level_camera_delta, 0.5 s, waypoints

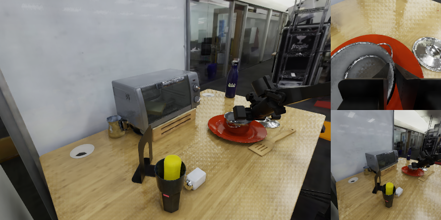R 376 358 667, -2 69 72, 100 3 0, 5. Camera 423, -1 42 91, 100 3 0

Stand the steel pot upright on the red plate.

R500511501500500500495
